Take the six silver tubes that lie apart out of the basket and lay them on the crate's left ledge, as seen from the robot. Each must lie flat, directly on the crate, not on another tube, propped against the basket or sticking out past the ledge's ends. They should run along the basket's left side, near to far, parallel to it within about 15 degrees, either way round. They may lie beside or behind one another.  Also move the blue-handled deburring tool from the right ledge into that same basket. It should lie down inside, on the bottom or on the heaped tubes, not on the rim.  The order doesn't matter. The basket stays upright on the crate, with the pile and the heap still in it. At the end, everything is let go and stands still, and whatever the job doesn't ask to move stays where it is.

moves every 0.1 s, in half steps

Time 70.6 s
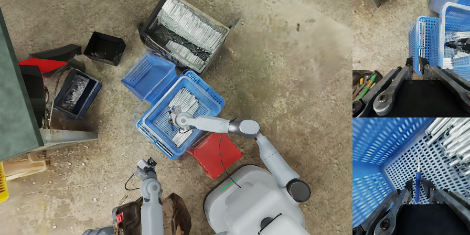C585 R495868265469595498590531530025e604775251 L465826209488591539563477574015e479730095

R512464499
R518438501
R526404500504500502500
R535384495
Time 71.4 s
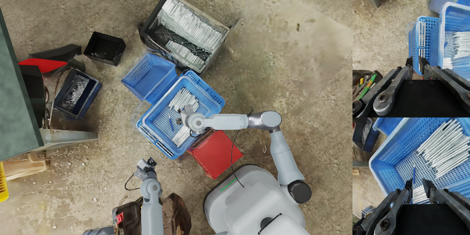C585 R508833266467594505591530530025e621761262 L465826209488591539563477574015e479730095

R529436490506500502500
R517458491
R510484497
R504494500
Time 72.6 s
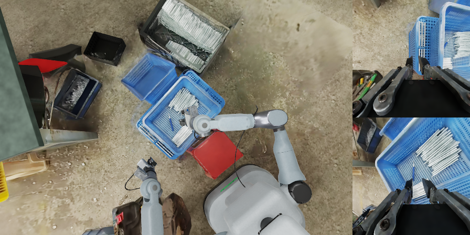C585 R513824264466594507590530530025e626757263 L465826209488591539563477574015e479730095

hold
hold
hold
hold
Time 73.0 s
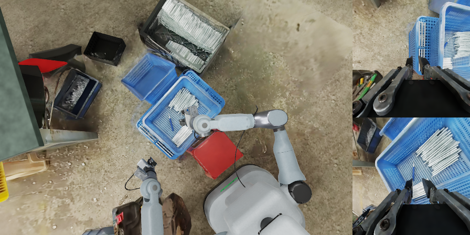C585 R513824264466594507590530530025e626757263 L465826209488591539563477574015e479730095

done
